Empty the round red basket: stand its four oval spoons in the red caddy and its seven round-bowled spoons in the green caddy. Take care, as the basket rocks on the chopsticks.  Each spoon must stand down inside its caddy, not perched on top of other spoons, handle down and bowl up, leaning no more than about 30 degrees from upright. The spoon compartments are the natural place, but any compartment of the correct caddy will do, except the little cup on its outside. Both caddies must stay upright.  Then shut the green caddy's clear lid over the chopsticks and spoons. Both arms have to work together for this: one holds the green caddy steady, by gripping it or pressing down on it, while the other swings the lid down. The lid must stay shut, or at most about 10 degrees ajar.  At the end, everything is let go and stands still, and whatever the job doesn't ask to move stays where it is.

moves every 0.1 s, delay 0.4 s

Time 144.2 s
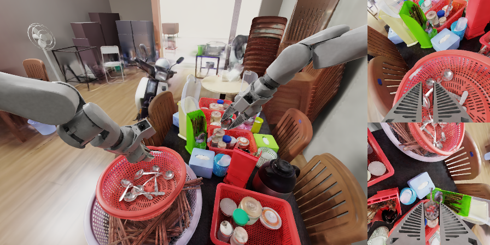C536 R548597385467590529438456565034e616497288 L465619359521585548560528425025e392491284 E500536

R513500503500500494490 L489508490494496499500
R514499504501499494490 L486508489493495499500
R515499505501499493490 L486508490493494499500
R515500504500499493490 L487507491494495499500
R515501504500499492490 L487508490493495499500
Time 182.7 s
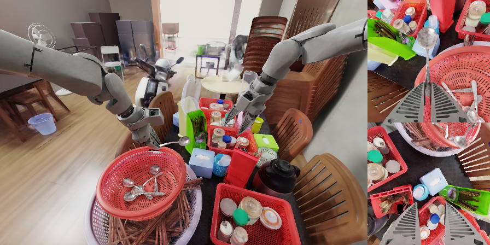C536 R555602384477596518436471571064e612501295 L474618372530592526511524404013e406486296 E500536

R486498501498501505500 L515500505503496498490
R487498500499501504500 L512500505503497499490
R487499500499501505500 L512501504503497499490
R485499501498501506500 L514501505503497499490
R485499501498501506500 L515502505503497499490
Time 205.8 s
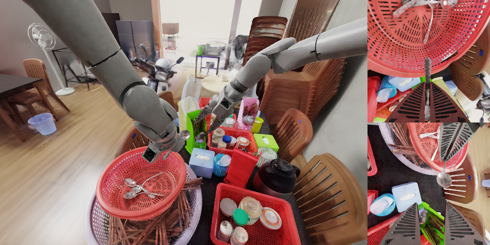C536 R521604390456588518424453545064e602508306 L489618369506581559425465556008e456469299 E500536

R495495497495504503500 L505499506502505501493
R495496497496504503500 L504499505502505501493
R495496496496504503500 L505499505502505501493
R495496497496504503500 L506499505502504501493
R495496497497503502500 L506498506502503500493
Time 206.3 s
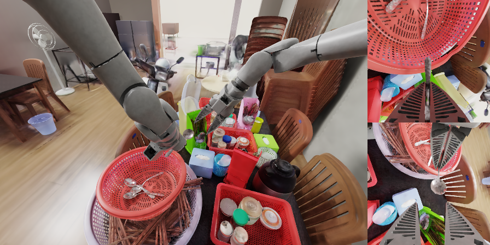C536 R521603387453587514429454553064e602509306 L491618371509579560430462560008e457470299 E500536

R496497498497503502500 L505498505501503500493e497502502
R496496498497503502500 L504499505501503500493
R496496499498502502500 L504499503501503501493
R496497500498502502500 L504499503501503501493
R496497499498503502500 L503499503501503501493
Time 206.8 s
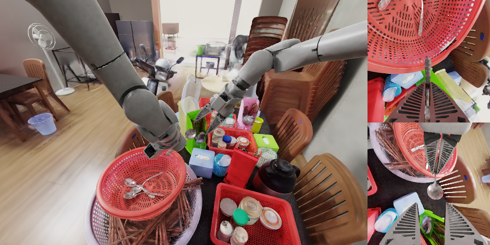C536 R520602386451587512433455559064e602509306 L493617372511578561434459563008e458470299 E500536

R496497499498503502500 L503499503501503500493
R496496499498502502500 L503499503501503500493e495502503
R497496499498502502500 L503499503
R497496499498502502500 L502500503501502501493
R496497498497502502500 L503499504501503501493
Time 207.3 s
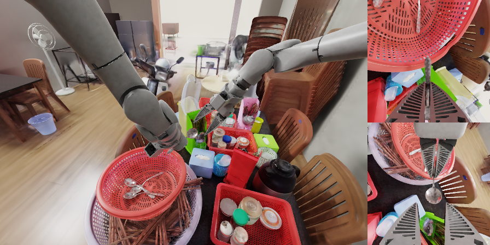C536 R519602385450586510436455563064e603510305 L494617373513577562438458566008e458470299 E500536

R496497499497502502500 L503499503501503501493
R496497499498502502500 L503500503
R496497499498502502500 L502500503501502501493
R496497499 L502500502e495502503
R497498500 Le494502503
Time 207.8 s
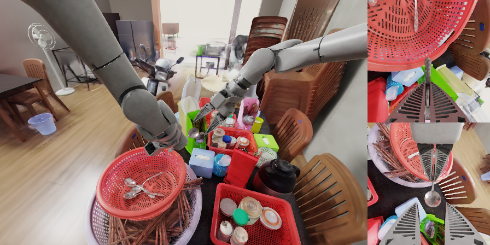C536 R519601384448585508439457567064e603510305 L495617374515577562440456567008e457471300 E500536

R497498501
R497498501 L501499502
R497498500 L501499502
R498499500
R498499500
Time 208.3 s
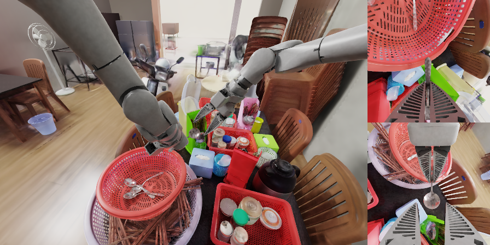C536 R519600383447585507441457568064e603510305 L496617374515577563442455568008e456471300 E500536

R498499500
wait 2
R496505500
R493510501499500501500
R492513501
R492513501
R491513501499500502500
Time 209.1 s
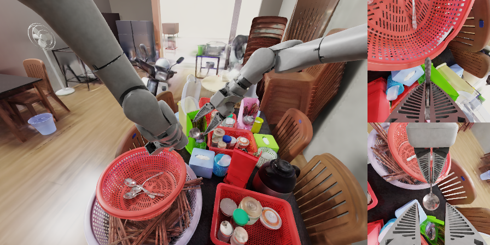C536 R518600383447584507442457569064e603511305 L496616374515576563442455568008e456471300 E500536

R492514502
R492514501 Le493502502
R494508500 Le493502503
R498504501
R500501502
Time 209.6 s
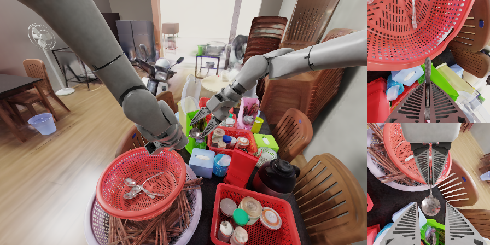C536 R514606384445584506442457570064e601514308 L496616374515576563442455568008e456471300 E500536

R501501502500500500460
R501500502500500500460
R501501500500499500460
R500500500500499500460
R500501499500499500460
